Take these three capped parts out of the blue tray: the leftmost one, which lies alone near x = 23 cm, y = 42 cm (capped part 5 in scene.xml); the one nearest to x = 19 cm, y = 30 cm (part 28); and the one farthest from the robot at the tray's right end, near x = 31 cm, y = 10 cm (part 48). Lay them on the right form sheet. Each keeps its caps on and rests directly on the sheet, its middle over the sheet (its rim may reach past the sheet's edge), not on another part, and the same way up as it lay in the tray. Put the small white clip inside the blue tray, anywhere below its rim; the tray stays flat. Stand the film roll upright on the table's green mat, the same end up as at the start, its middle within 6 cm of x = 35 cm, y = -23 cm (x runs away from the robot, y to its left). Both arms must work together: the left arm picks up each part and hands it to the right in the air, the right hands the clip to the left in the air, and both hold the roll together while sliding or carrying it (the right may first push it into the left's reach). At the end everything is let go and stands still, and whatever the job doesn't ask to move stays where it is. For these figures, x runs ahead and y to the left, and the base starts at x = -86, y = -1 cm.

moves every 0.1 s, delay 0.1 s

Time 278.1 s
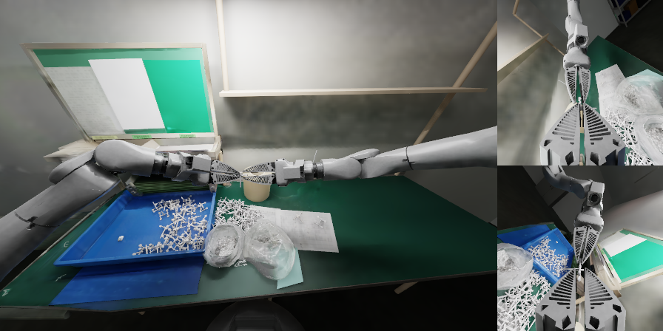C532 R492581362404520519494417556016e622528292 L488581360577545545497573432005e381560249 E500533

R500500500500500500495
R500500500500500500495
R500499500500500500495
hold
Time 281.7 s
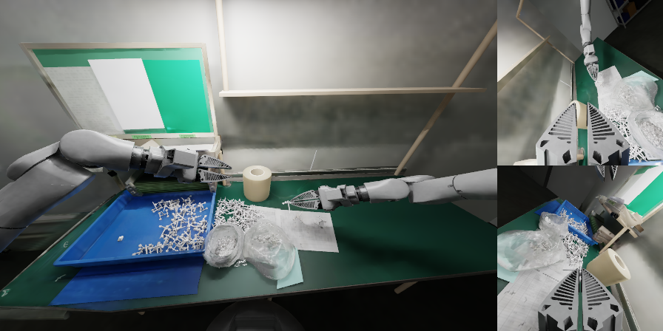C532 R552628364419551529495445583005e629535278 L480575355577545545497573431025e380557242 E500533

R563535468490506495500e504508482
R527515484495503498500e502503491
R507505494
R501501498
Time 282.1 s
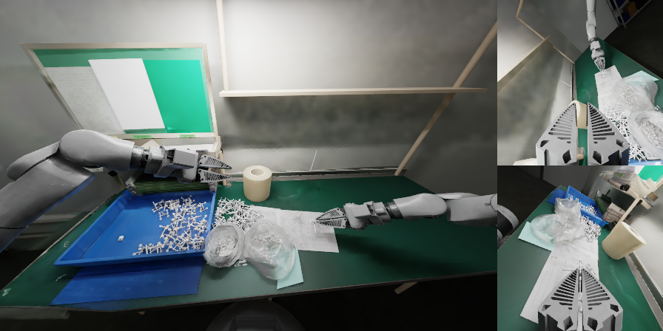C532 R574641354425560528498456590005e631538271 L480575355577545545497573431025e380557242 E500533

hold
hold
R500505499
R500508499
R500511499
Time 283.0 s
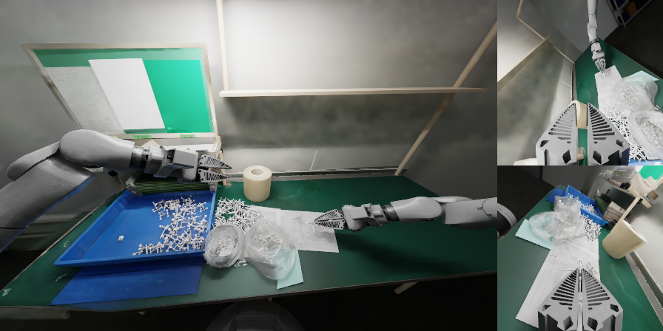C532 R574645354425560529499456590005e631542272 L480575355577545545497573431025e380557242 E500533

R499513498
R499513498
R499512498
R499512498
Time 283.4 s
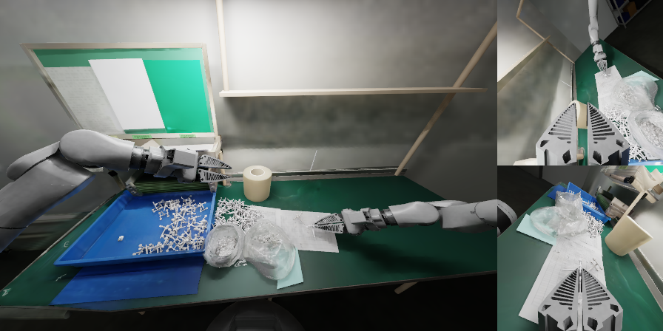C532 R575650354425560528499456590005e630545274 L480575355577545545497573431025e380557242 E500533

R498511499
R499507499500500500523
R499503499500500500523
R499501500500500500515
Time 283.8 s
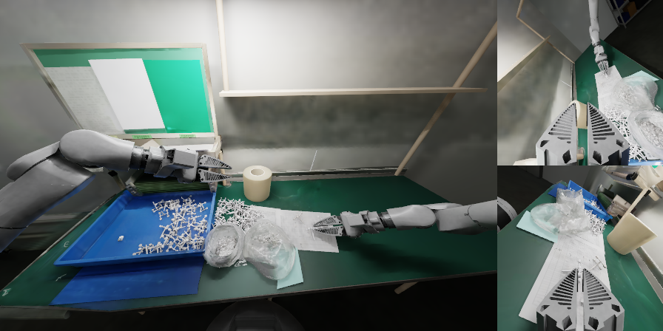C532 R575653354425560528499456590018e629547275 L480575355577545545497573431025e380557242 E500533

hold
hold
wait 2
R503493496
R506485492
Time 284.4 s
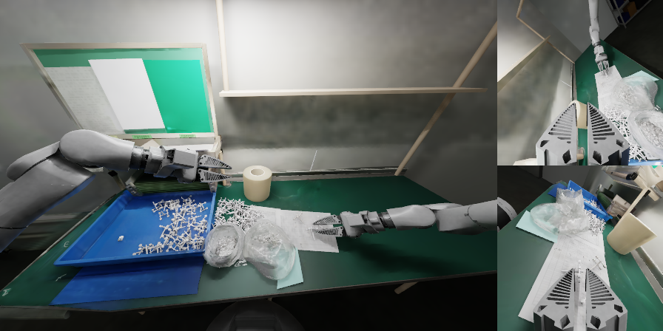C532 R575653353425560528499456590026e629546274 L480575355577545545497573431025e380557242 E500533

R512467491
R515453493
R515443501
R514440505503501501500
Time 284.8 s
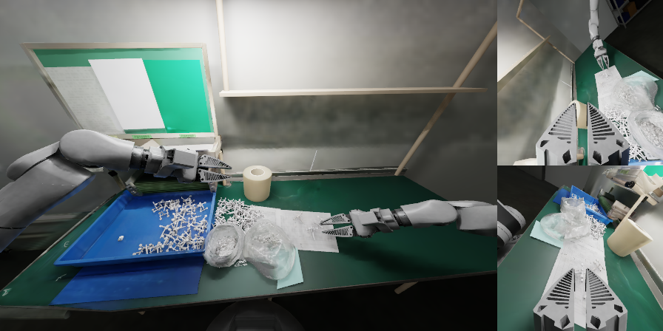C532 R579642347426562526497459591026e632541266 L480575355577545545497573431025e380557242 E500533

R510449509504501501500
R506460510504502501500
R502475510503501501500
R501486509
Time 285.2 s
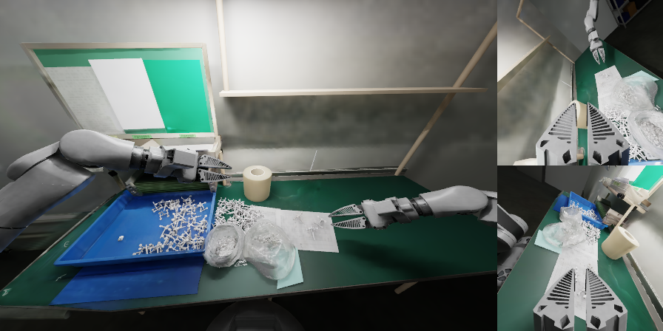C532 R583627347425561527498458590026e633539256 L480575355577545545497573431025e380557242 E500533

R501496503
hold
hold
hold
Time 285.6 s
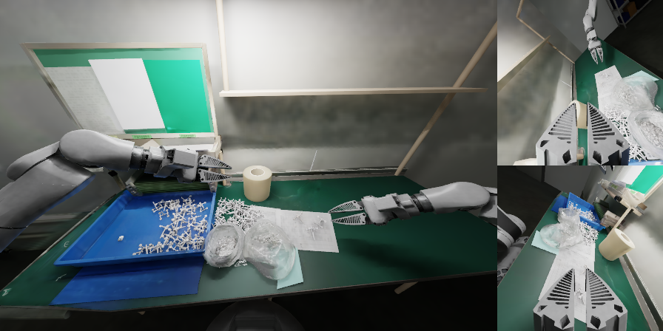C532 R583625348425560527498456590026e633538256 L480575355577545545497573431025e380557242 E500533

hold
hold
hold
hold
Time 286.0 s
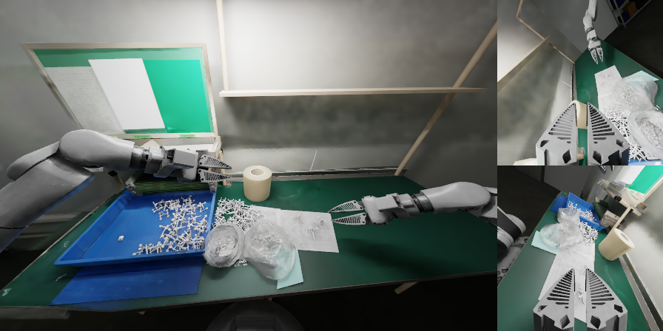C532 R583625348425560528498456590026e633538256 L480575355577545545497573431025e380557242 E500533

hold
hold
hold
hold
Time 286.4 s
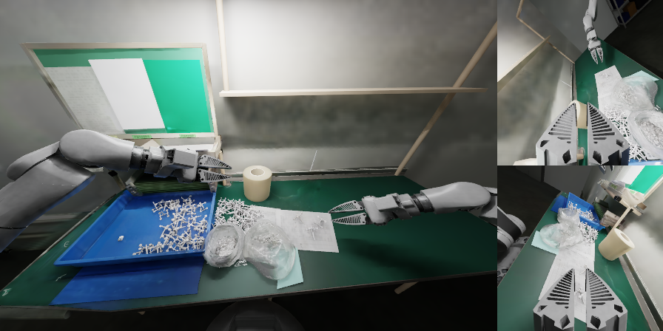C532 R583625348425560528498456590026e633538256 L480575355577545545497573431025e380557242 E500533

hold
hold
hold
hold
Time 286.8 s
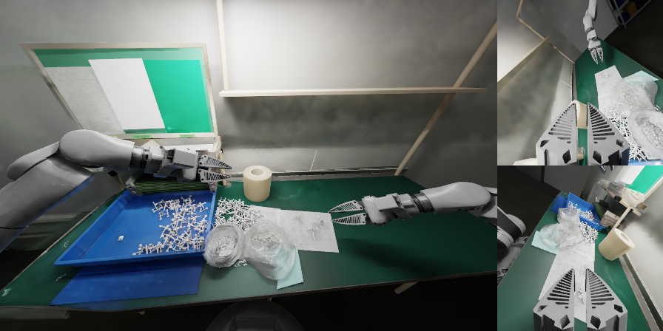C532 R583625348425560528498456590026e633538256 L480575355577545545497573431025e380557242 E500533

done
